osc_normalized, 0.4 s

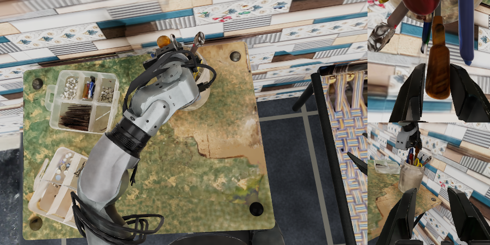R 224 -262 241, 67 74 5, 70 -66 27, 36. L 456 69 236, 74 17 -65, -30 95 -8, 25. Camera 148 -9 848, 24 9 -97, -7 -99 -11

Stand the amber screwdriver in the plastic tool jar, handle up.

[0.000, 0.000, 0.000, 0.000, 0.000, 0.000, 0.10, 0.001, 0.004, 0.002, 0.000, 0.002, 0.004, 1.00]
